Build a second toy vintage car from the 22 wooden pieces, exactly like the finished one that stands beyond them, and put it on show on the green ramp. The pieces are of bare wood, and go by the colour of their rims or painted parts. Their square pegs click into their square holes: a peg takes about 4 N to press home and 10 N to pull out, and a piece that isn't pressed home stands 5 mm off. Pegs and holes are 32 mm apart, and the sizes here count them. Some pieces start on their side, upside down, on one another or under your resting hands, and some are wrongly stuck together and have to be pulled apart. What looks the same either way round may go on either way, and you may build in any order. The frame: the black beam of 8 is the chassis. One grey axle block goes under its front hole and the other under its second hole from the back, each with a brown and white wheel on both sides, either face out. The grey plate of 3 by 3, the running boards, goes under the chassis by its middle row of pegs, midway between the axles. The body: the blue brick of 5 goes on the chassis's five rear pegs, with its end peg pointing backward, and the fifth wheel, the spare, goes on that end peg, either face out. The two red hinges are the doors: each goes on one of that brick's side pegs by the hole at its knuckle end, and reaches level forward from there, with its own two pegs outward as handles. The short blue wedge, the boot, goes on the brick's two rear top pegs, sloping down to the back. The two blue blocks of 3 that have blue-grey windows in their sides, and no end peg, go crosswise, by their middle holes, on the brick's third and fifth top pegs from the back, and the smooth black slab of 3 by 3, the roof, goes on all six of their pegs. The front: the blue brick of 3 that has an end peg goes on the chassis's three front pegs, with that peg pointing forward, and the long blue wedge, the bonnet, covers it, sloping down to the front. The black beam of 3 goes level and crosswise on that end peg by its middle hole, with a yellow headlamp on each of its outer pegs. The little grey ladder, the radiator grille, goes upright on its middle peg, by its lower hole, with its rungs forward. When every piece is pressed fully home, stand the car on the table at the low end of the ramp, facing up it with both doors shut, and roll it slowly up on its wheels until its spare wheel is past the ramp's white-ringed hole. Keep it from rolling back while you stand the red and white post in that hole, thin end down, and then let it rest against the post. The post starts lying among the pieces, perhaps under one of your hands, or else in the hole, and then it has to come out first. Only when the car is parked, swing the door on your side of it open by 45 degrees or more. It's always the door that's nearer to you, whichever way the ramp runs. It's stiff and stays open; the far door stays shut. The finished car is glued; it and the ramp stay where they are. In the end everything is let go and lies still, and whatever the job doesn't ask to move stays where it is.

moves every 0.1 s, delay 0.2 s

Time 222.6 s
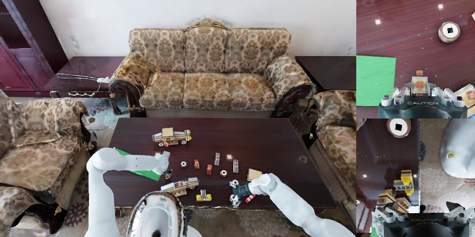C545 R558780357429571504495500400100e623681276 L474807409509597524595499468031e409674356

L499507500
L499506502
L500504502
hold
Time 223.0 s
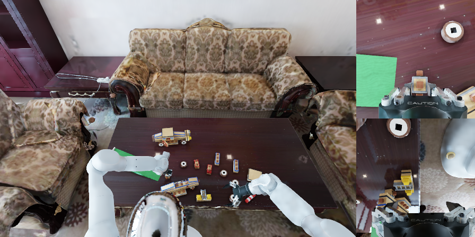C545 R558780357429571504495500400100e623681276 L473809410508597524595499469031e408677356

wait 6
L500502500
L499505500501500501490
L499507500
L499508499
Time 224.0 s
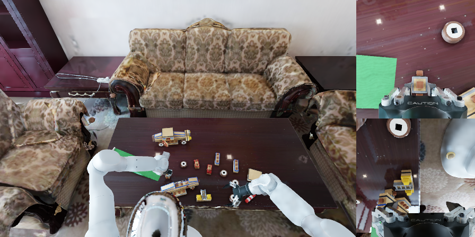C545 R558780357429571504495500400100e623681276 L473810410509597525595499469031e408678356

L498505500
hold
hold
hold
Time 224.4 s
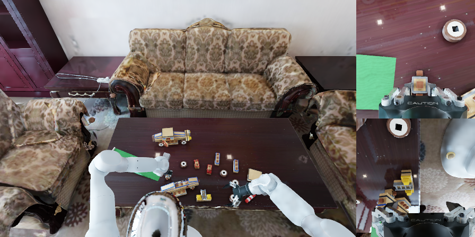C545 R558780357429571504495500400100e623681276 L473812410508596525595500469031e409680357

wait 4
L499501500500500500514
L499501500500500500513
L499501499500500500511
hold
hold
hold
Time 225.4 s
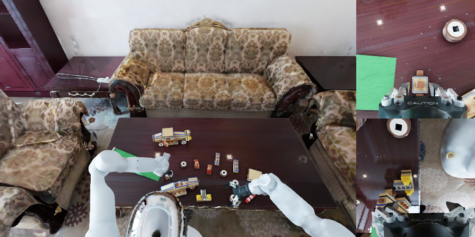C545 R558780357429571504495500400100e623681276 L473812410508596525595500469042e409679357

hold
L498488497
L497477494
L499475494501511502507
L502480491501522504507
L501486491502529505505
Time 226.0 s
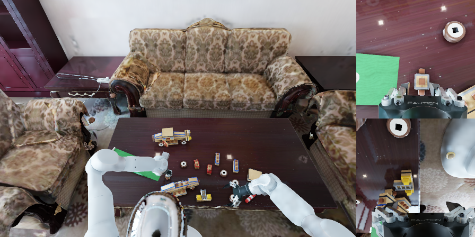C545 R558780357429571504495500400100e623681276 L472807409508596525594501466043e407675356

L500490492502533506500
L499492492502535507500
L500491493503535506500
L500492493503532506500e516473498
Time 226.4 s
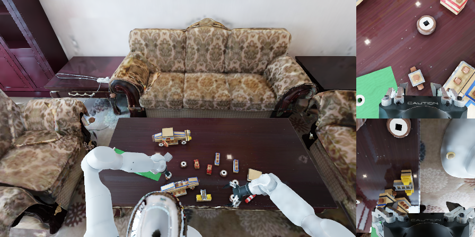C545 R558780357429571504495500400100e623681276 L473801406512596524569509428048e407667354

L499493493503530505500e519474498
L500494495503525504500
L498496496502519504500
L501495494503525504500
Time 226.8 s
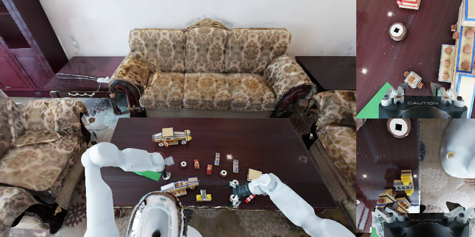C545 R558780357429571504495500400100e623681276 L473798404516596522528517406048e412658354

L501493494504531505500
L499494492504533506500
L501494491505535505500e494494496
L500494490506535504500e488497496
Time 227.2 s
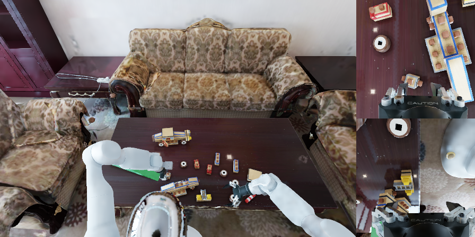C545 R558780357429571504495500400100e623681276 L473796401518596520487523403048e415652352

L502494490505534503500
L502494489506535504500
L500495491507535504500e495495496
L500497490506530504500e488500497
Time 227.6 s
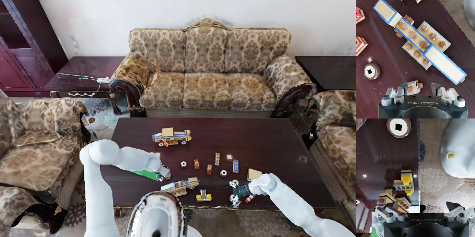C545 R558780357429571504495500400100e623681276 L474793398523596518438528427048e415649351

L502496492505525502500
L504495492504523501500
L501496495505521502500
L501496493506526503500e490500497
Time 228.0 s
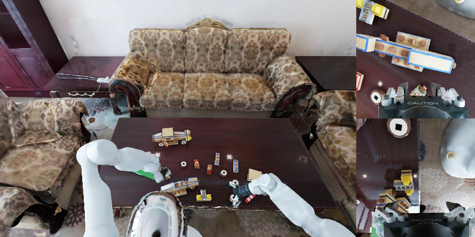C545 R558780357429571504495500400100e623681276 L474792394525595516412530463048e413647350

L502495490507533503500e486501497
L503494492508531501500
L502495491507529501500
L500496492506524502500
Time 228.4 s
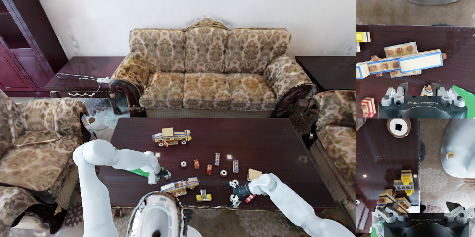C545 R558780357429571504495500400100e623681276 L474790392528595514404527506048e411646349

L501497494505519502500e491501498
L502496492506524501500e488502497
L503495492508529500500
L502495490509532501500
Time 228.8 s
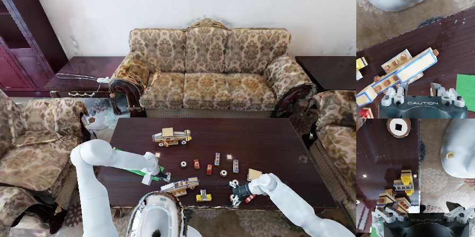C545 R558780357429571504495500400100e623681276 L474789389530594513413522543048e410644347

L501495491511534502500
L502495490511534502500e495496496
L502495489510533501500e493497496
L504497493508526500500
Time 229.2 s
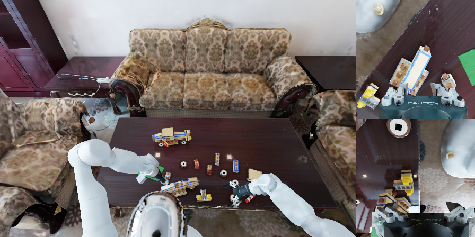C545 R558780357429571504495500400100e623681276 L474787385534594511444511582048e409642346

L504501494506521500500
L506509497503512500500
L506515501
L505510502e497512506
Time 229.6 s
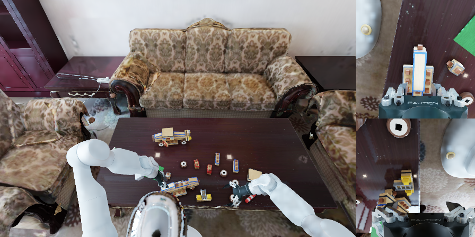C545 R558780357429571504495500400100e623681276 L476787382537593508477501597048e409641346

L503502502e494506501
L502498502
L502499501
L502499501
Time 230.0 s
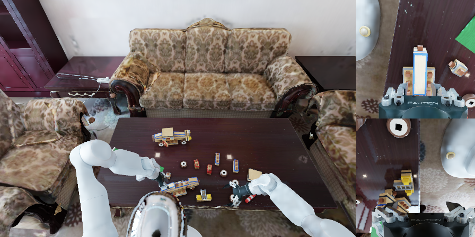C545 R558780357429571504495500400100e623681276 L477790382536593507479501598048e409645348

L502499501
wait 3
L505507502
L509515503501501501500
L510520502
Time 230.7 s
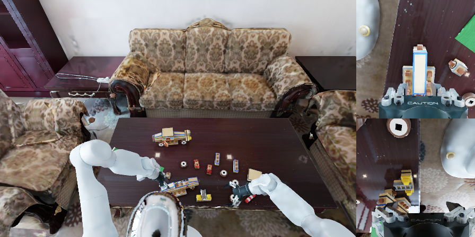C545 R558780357429571504495500400100e623681276 L477790382537593508479500598048e409646348

L510519502e500522509
L505512502e493517505
L504510502
L505511503
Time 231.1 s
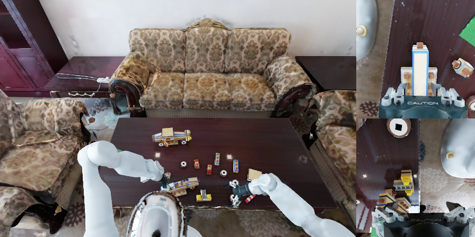C545 R558780357429571504495500400100e623681276 L481798383536593508480500598048e412652352

L505512501
L505507502e496512503
L504506501e493512502
L503506501
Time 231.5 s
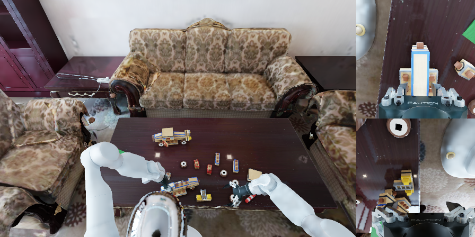C545 R558780357429571504495500400100e623681276 L482802384536593508480499598048e412657353

L502507501
L502507502
L503507501
L503504501e495509501
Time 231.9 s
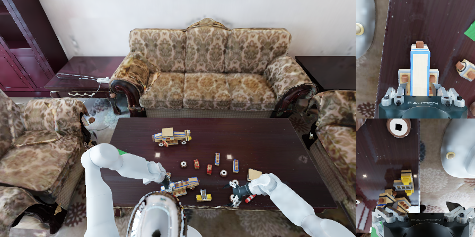C545 R558780357429571504495500400100e623681276 L483805384536593508479499598048e411661354

L502501500500500499460e493507500
L501500500500499499460
L500500500500500500462
L500500500500500500470
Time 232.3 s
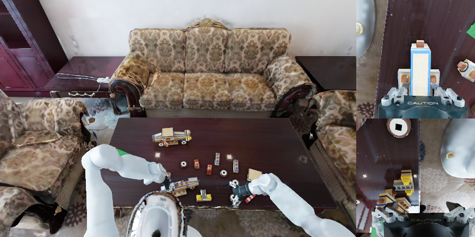C545 R558780357429571504495500400100e623681276 L484806384536593508479500598035e410663355

L500500500500500500470
L500500500500500500470
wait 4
L500489501
L500477501500501500490
L508474514500513502490
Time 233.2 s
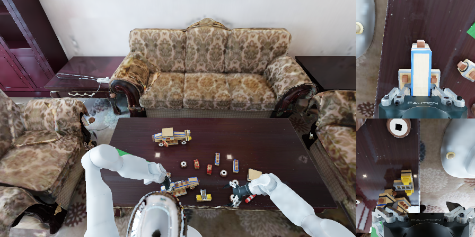C545 R558780357429571504495500400100e623681276 L484806384536593508479500598031e410663355

L515478525500524505490
L516482538502527506490e533500508
L515483543503528506490e530510508
L513493534502520504490
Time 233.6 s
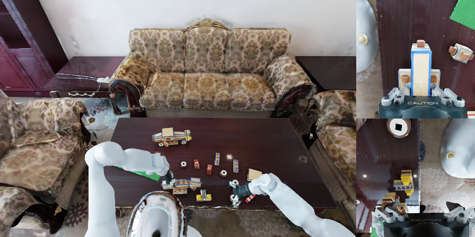C545 R558780357429571504495500400100e623681276 L487798388532595498504501600031e417658355

L513500524502513502490
L505508512501506501490
L501512506e493521504
L499508502e489517503
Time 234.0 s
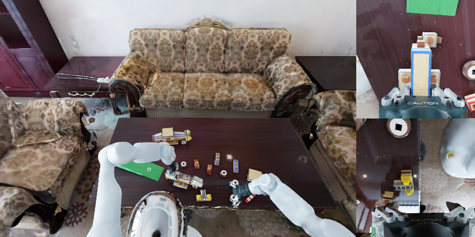C545 R558780357429571504495500400100e623681276 L492796399525596492530500595031e426662357

L502500501
L503496502
L502497501
L502497501
